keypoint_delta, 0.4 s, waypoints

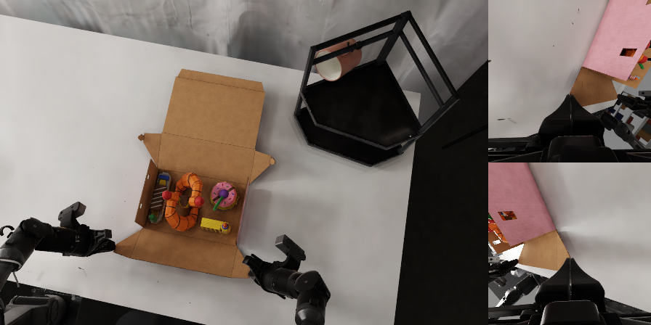R 24 1213 66, -54 82 19, 69 56 -47, 3. L -339 1213 133, 59 81 0, 79 -58 20, 2. Camera 1272, 0 96 28, 100 0 0

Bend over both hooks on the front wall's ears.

R473481515546533472546520480 L532480505445536489447523496
